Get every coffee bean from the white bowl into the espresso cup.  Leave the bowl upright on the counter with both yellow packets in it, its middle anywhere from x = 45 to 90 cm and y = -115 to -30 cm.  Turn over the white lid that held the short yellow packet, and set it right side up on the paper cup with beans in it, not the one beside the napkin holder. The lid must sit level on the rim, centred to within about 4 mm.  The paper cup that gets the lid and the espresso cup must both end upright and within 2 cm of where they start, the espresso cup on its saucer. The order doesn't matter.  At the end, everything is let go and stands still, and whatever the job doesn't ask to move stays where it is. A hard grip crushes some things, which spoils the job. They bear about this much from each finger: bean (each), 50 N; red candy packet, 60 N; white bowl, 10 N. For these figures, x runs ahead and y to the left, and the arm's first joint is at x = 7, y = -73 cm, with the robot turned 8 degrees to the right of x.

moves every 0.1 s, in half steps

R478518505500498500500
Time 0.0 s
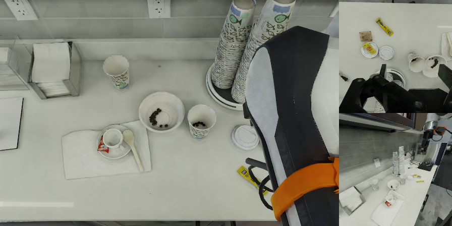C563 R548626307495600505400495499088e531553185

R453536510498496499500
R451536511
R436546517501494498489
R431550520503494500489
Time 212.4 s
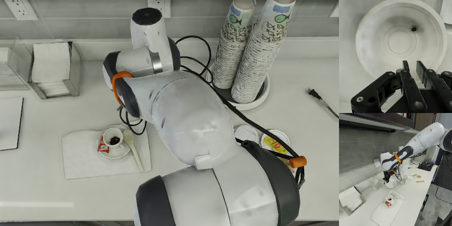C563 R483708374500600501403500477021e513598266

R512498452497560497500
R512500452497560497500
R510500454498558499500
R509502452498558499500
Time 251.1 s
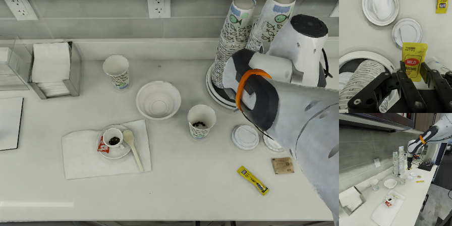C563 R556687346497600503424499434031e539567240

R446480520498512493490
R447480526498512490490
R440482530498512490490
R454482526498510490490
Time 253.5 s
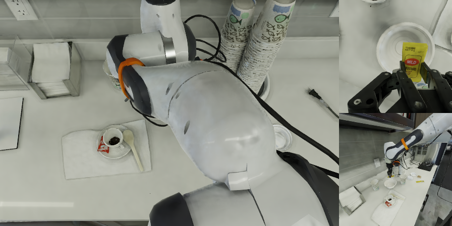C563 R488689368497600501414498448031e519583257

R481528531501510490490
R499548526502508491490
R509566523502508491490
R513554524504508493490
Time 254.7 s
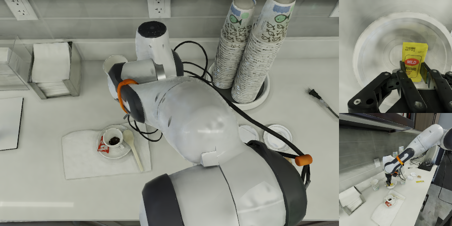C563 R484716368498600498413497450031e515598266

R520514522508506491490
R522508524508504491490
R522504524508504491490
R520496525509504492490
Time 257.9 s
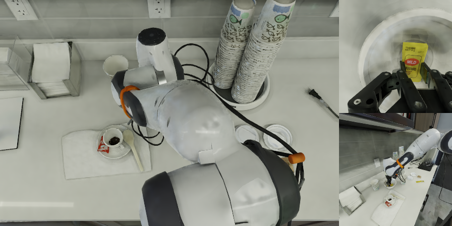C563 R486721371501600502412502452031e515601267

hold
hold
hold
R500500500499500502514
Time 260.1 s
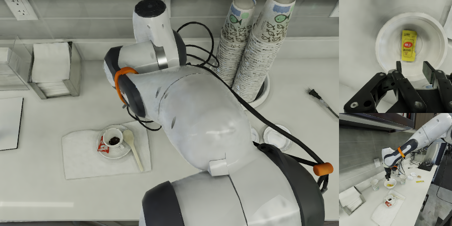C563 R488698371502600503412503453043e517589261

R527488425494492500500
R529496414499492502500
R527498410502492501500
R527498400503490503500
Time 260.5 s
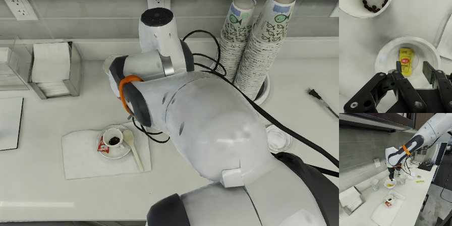C563 R492698360502600500413502450043e519581255

R521496413503492503500
R524492410503490503500
R525490409503490503500
R526492401503490503500
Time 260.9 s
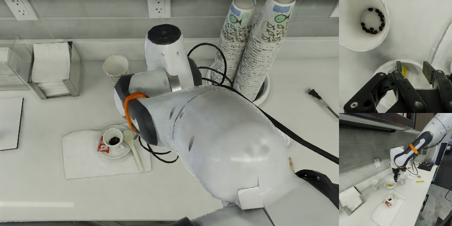C563 R496698348502600499415501448043e521574248

R522492419504492501500
R523492417504492501500
R526490414506490502500
R531490408506490502500
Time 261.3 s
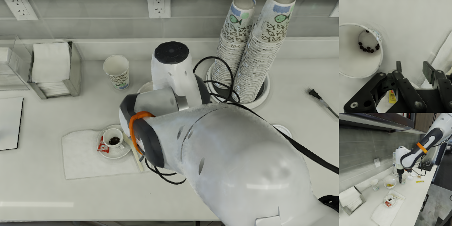C563 R500698336502600499416501445043e523567241

R525490424506490502500
R535488428506490502500
R544488430506490502500
R554490428506488502500
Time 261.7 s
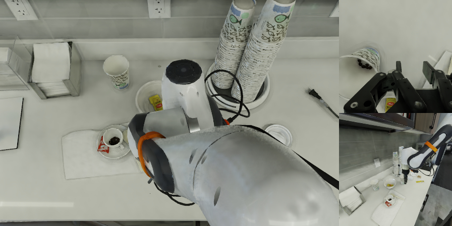C563 R506698325502600499418501442043e525563233

R546490442506490502500
R556488453506490502500
R564488462506490502500
R577488465506490502500
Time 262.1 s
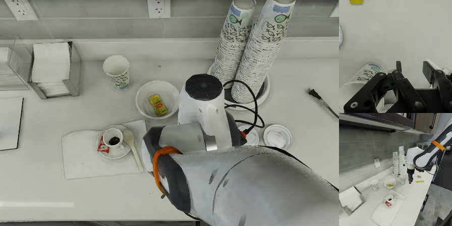C563 R514698317501600498420500440043e528559227

R566488475507490501500
R571488482507490501500
R575490485507490501500
R584490488507490501500
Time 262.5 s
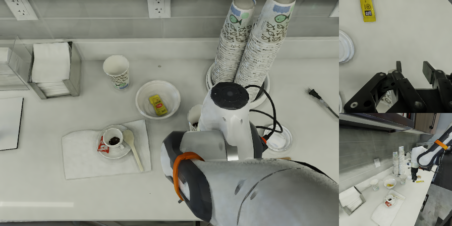C563 R526698312501600499422500437043e530558223

R572490493507492501500
R576490494506492500505
R576490494506490500505
R586490492506488500500
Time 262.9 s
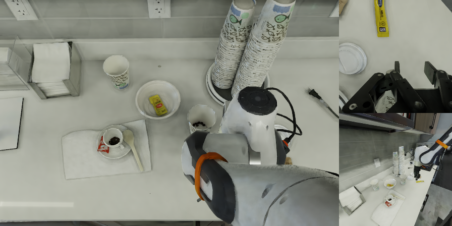C563 R538698309501600499424500435048e533557221

R572490496506490500500
R576494494507490501500
R572496496507490501500
R569496496506492500500
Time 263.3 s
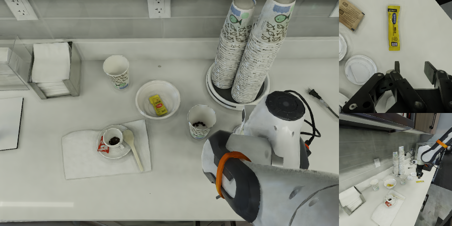C563 R549698307501600499426499433048e535557220

R565496498506492500500
R551496502506492500500
R536504504506494500500
R526510506506494500500
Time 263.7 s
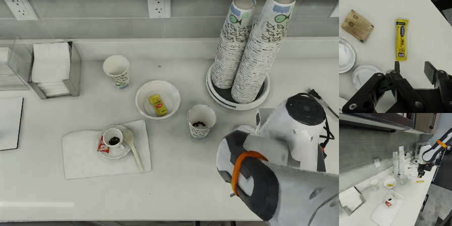C563 R556699305500600498427499431048e536557219

R519514508506494500500
R518516510506494500500
R519518511506496500500
R520520514507496498500
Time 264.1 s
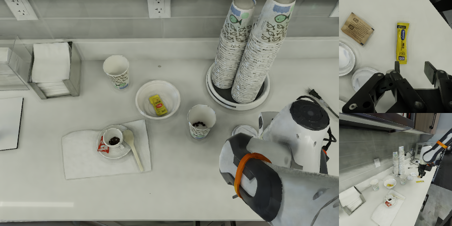C563 R558700303500600499428499431048e537557220

R520522514505496497500
R518520516504496498500
R515516516504496498500
R514510517504496498500
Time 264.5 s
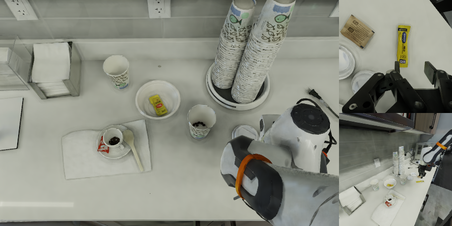C563 R559702303500600499428499431048e537557221

R513506519504496498500
R510504519504496498500
R510504519504496498500
R510504519504496498500
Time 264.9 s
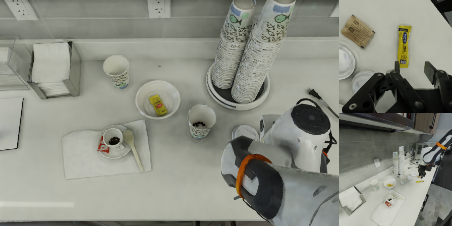C563 R559703303500600499429500430048e537558221

R510504519
R508504515
R505502512
R502502510
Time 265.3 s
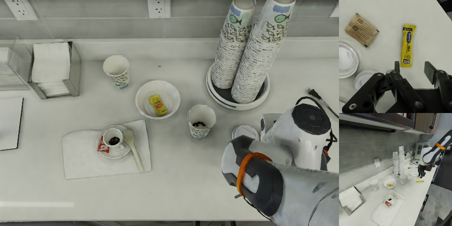C563 R560703305501600501429501429048e538558222

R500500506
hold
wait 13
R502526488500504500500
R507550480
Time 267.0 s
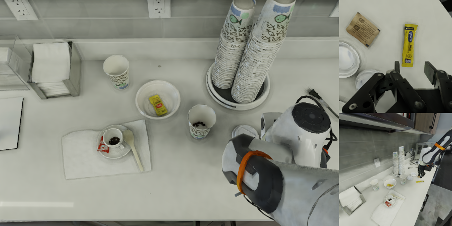C563 R561704305501600501429501430048e538558224

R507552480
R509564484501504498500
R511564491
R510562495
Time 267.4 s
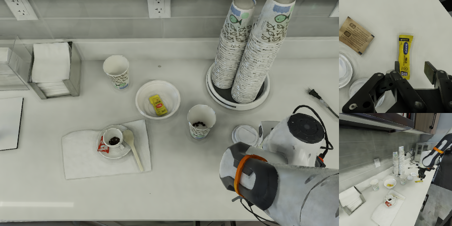C563 R561711302501600500428500431048e539560228

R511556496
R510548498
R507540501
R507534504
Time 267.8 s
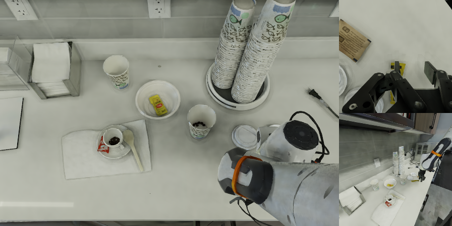C563 R561717301501600500427500431048e540563233

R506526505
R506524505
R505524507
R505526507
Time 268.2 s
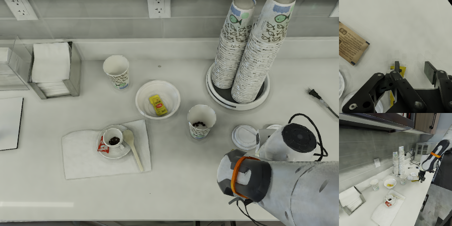C563 R561720301501600500427501431048e540564235

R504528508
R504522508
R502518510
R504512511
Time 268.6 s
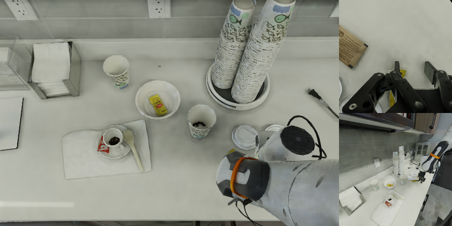C563 R561722301501600500427501431048e540565236

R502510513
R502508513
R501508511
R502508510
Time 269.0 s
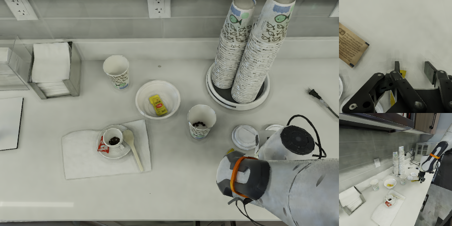C563 R562722302501600501427501431048e541565237

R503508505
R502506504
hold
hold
